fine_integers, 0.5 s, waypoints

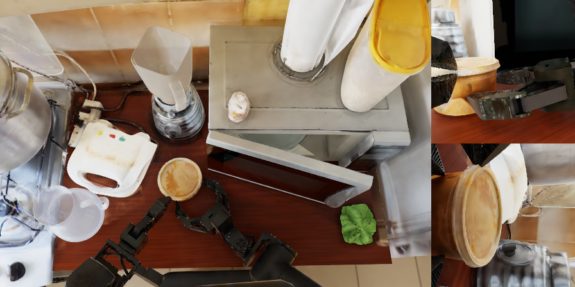R 396 109 24, 74 64 -21, 65 -76 -1, 95. L 347 156 77, 78 -56 -26, -21 15 -97, 6. Camera 164 22 1084, 33 -1 -94, -3 -100 0
39566,10889,2361,-20147,-7441,-16254,9458,34742,15639,7737,-9707,18994,-14520,551

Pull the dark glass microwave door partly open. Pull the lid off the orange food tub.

40068,10435,2348,-20183,-7332,-16375,9460,33194,16824,7613,-9514,18754,-14740,0
